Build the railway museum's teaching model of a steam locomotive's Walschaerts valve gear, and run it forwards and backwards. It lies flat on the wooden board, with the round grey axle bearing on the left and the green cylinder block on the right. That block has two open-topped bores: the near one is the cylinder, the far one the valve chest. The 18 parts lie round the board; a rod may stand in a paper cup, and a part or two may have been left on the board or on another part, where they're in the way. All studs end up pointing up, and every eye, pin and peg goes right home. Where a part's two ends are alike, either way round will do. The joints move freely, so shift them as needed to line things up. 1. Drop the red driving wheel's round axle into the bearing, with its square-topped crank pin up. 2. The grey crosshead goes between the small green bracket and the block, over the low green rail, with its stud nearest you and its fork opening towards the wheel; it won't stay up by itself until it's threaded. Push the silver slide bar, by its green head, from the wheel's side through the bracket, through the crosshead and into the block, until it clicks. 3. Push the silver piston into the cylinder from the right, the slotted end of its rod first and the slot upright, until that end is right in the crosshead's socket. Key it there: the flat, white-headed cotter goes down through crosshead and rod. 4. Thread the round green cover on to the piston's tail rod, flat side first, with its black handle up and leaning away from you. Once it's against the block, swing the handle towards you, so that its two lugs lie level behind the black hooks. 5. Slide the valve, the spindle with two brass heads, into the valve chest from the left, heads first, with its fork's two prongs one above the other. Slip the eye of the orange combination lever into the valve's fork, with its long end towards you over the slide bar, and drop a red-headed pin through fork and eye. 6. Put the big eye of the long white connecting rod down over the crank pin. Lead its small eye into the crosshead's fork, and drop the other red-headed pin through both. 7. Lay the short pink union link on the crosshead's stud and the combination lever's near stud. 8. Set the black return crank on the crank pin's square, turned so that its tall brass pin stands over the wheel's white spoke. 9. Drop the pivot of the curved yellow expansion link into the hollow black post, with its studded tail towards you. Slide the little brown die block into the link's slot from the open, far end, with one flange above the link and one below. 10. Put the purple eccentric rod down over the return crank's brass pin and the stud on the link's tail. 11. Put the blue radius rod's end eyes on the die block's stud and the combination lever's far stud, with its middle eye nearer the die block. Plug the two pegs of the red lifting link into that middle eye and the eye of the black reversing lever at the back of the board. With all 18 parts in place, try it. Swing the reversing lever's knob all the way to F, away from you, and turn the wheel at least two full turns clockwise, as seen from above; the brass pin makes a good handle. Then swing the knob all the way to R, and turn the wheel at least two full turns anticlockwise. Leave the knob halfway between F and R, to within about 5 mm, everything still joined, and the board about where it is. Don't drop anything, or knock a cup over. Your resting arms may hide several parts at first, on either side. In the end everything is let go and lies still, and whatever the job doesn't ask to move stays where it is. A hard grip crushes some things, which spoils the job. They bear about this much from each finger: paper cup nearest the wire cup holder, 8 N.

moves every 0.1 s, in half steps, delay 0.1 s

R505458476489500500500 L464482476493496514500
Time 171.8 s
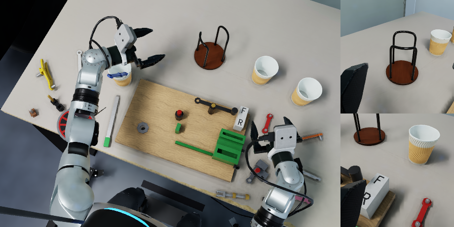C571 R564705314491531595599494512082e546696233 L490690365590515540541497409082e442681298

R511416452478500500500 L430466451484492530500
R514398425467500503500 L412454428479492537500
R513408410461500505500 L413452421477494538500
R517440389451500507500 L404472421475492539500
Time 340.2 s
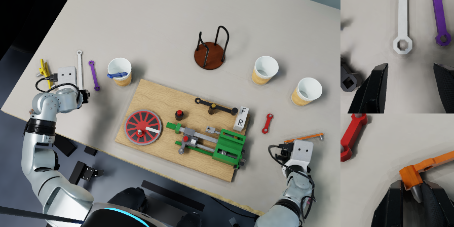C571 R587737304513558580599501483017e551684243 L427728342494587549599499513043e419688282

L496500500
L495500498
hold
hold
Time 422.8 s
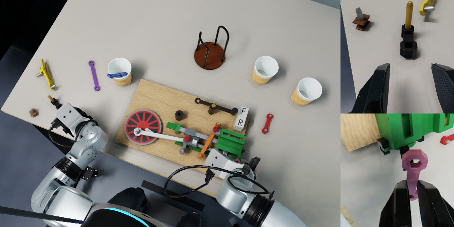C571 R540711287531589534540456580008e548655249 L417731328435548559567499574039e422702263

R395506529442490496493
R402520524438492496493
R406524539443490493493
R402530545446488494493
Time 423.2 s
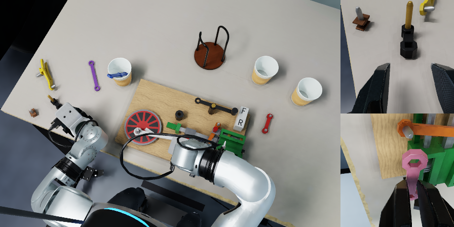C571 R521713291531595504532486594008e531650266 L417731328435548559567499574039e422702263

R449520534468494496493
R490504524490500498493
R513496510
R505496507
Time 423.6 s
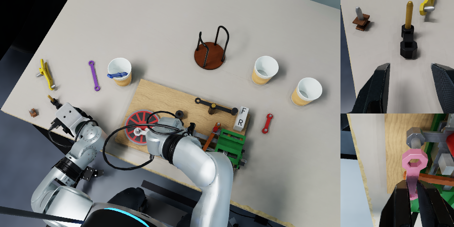C571 R514717294532594491528500596009e516650272 L417731328435548559567499574039e422702263

R504496505
R504496505
R504498505
R503498503
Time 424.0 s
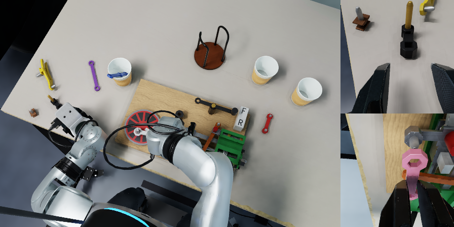C571 R514716295533594492528499596009e516650272 L417731328435548559567499574039e422702263

hold
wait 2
R500504500498502501492
R500510500497504499492
R500510500
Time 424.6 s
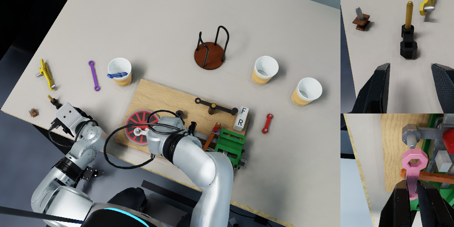C571 R514717295533594491530499595009e516650272 L417731328435548559567499574039e422702263

R499508498
R499504498
R499504498
R498504496
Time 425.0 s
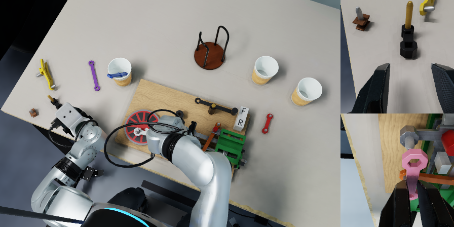C571 R515717295533594491530499595009e515651272 L417731328435548559567499574039e422702263

R498504496
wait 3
R499504498
R497506497499500503492
R497506499
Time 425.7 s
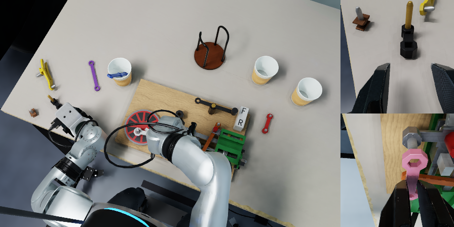C571 R514718295533594490530500595009e515651272 L417731328435548559567499574039e422702263

R497506499
R498510501
R498512501
R499514503
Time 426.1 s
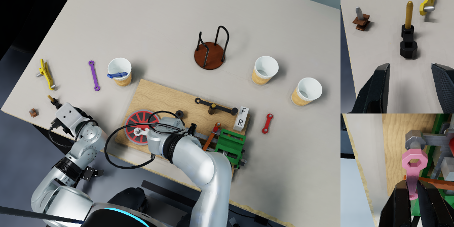C571 R514720294532594489530500595009e516653272 L417731328435548559567499574039e422702263

R498514501
R498512501
R498508501
R498504501
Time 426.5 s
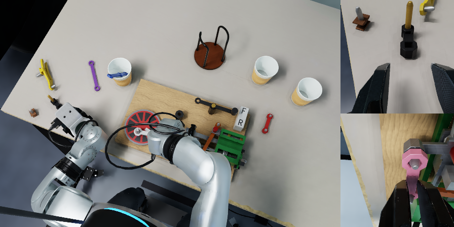C571 R514722295532594490530500595009e516654273 L417731328435548559567499574039e422702263

hold
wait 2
R498500501500500500516 L485512515500500500494
R498500501500500500516 L468522528501498502494
R494484502501500502512 L462526533
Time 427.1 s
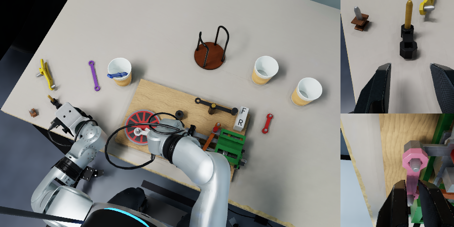C571 R514722295532594490530500595022e516653273 L414733331435548559567499574034e423702265

R491466504 L461522531
R499448507507506506505 L471516523
R508442510513514510505 L475512519
R541450511526530522500 L486504512500500500493
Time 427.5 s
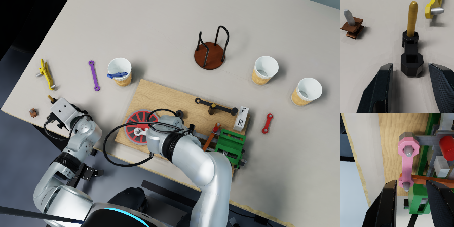C571 R516713296527596494537495593028e522650270 L410737334434548558566500575032e423702267

R564462514538540528500 L492500508501500502493
R582476516544548532500 L497498503502500499469
R576486516544544532500 L499498503502500499472
R574490521545544531500 L500496504502500499479
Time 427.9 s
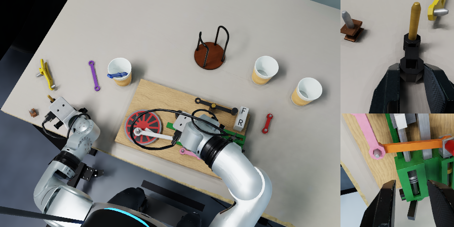C571 R533710298511599512566483573028e539650260 L409737335434547559567500575021e423702267

R574490526548544532500 L499496503502500499479
R570490532551542533500 L499498503500498500479
R570488534552544532500 Le507506497
R574490537554544532500
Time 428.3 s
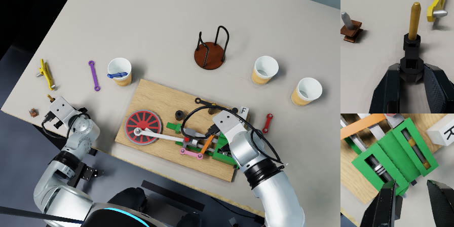C571 R547711300502594534586481548028e551655248 L409737335434548558566499575021e423702267

R574490538555546533500
R578512541557546533500
R579532543557546533500
R577558544555544529500
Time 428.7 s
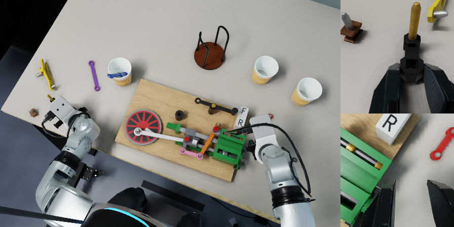C571 R563721303500580560599492511028e556665239 L409737335434547558566500575021e424702267

R578568541554544525500
R551534535538528514500
R530494526524514505500
R510476520513504501500
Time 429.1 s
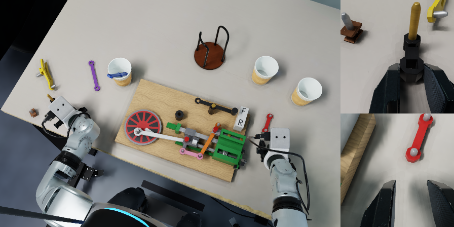C571 R571730307505569572600499494028e556674238 L409737335434547558566500575021e424703267

R499484513508500503500
R496484510507500501500
R497486508
R497488508
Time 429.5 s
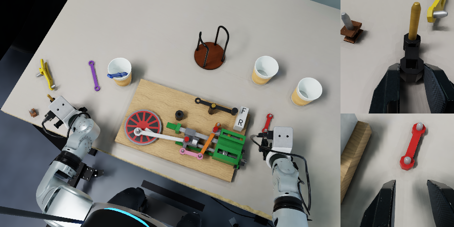C571 R571729308504567574600500494028e556674238 L409737335434547558566500575021e424703267

R500494504
R501496502
hold
hold
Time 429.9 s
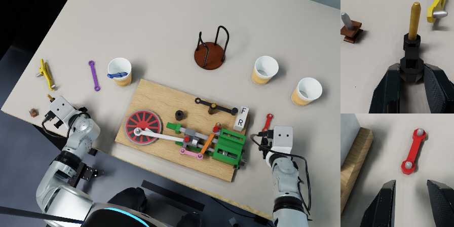C571 R571728308504566575600500494028e556674237 L409737335434547558566500575021e424702267

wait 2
L502480499
L502460499502502499490
L523438493502518499490
L540430486502534499490
L562424483504550498490
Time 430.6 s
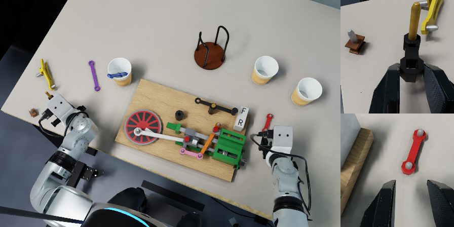C571 R571728308505566575600500494028e556673237 L411728334439546564573500569021e419699265

L573422483505558496490
L577436481505562496490
L578450480504562494490e465462463
L577468481504562494490e473468461
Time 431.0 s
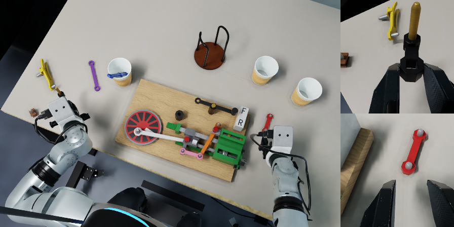C571 R571728308505566575600500494028e556673237 L425716330470545584594498534021e410691257

L575476482505562496490
L572484481506562500490
L571490479508560499490
L571492479507560497490
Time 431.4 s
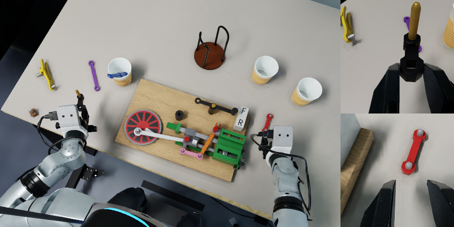C571 R571728308505566575600500494028e556673237 L438714326504543590600496497021e406685252

L571492479507562497490
L569494478508562499490
L566496477508560499490
L564500476506558500490
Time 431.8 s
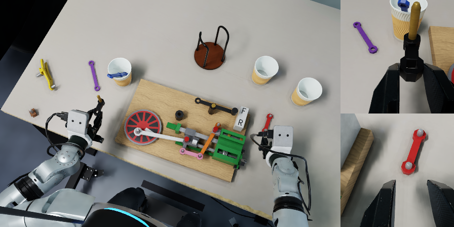C571 R571728308505566575600500494028e556673237 L451713323539538584591497459021e404681251

L566506472502560499490
L566510471502560499490
L564512471502560499490
L564518471502560499490
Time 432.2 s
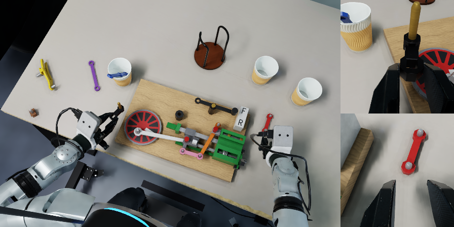C571 R571728308505566575600500494028e556673237 L464713318568535564569498428021e404681256

L563524469502560499490
L560530468502558499490
L560534467501558502490
L535528475498536501490
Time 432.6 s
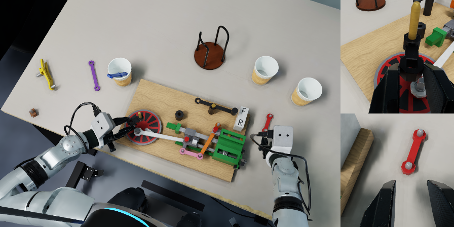C571 R571728308505566575600500494028e556673237 L474716315585533540542501409021e406683261

L513520484496516502490
L498510490
L498502496
hold
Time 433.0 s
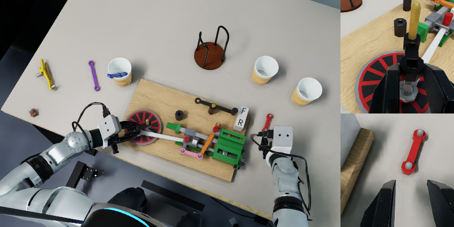C571 R571728308505566575600500494028e556673237 L476718313588534533535501406021e407685264

hold
L496506500497502497490
L492510501497506497490
L494510500497506497490
L496508502
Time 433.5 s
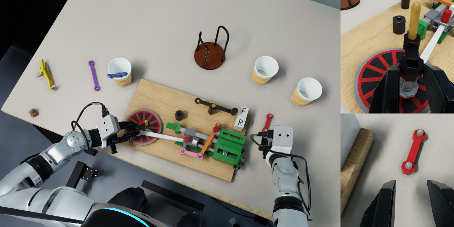C571 R571728308505566575600500494028e556673237 L475720313589534530533500405021e408686264

L500510500500502496490
L500506500
hold
hold
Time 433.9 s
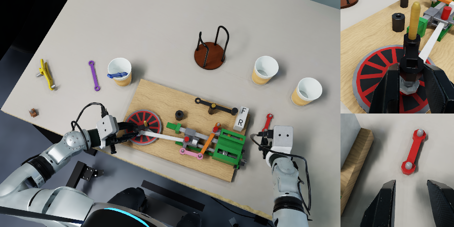C571 R571728308505566575600500494028e556673237 L475721312590533530532499405021e408687264

hold
hold
L501504502
L503506501499500503490
L501506502
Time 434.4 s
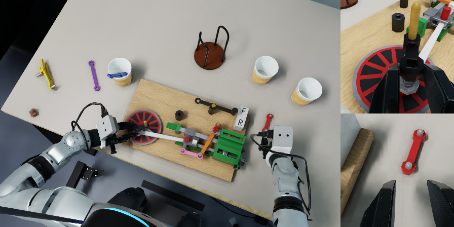C571 R571728308505566575600500494028e556673237 L475721313590533530532499405021e408687264

L501508502
L501510502
L501514502
L502510499
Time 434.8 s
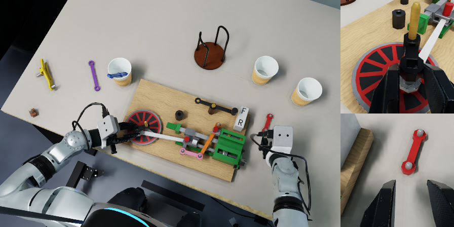C571 R571728308505566575600500494028e556673237 L475723313589533530532499405021e409688264

L500512500
L500514500
L500514500
L500512500
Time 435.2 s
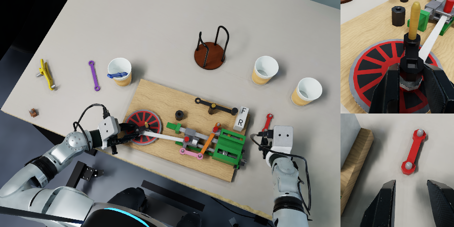C571 R571728308505566575600500494028e556673237 L475725313590533530532499405021e410689264

L500506500
hold
hold
hold
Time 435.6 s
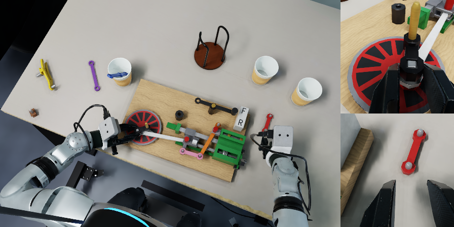C571 R571728308505566575600500494028e556673237 L475726313590533530532499405021e410690264

L500502500500500500516
L500502500500500500516
L500502500500500500513
hold
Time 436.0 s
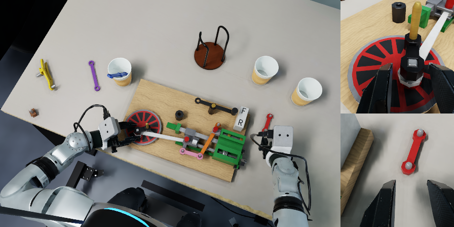C571 R571728308505566575600500494028e556673237 L475726313589534530532499405036e410690264

hold
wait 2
L484492494
L468484490
L445480497501492508491
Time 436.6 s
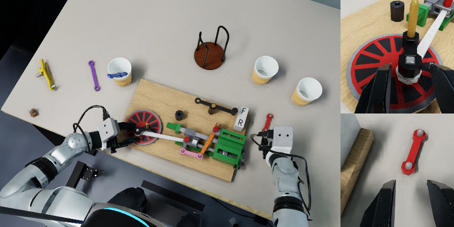C571 R571728308505566575600500494028e556673237 L472726311589535529531498405036e409687263

L433476511504484516491
L419484534509470533495
L413490556513458547500
L407496567512450556500
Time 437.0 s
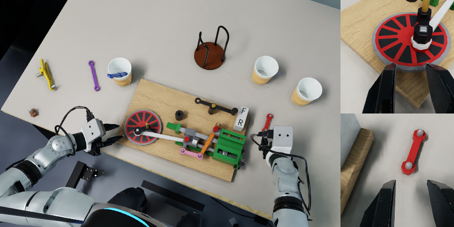C571 R571728308505566575600500494028e556673237 L456725316572553546547512413028e404676261

L404500570511448558500
L399500570511446558500
L395502565510446561500
L392504562510446561500
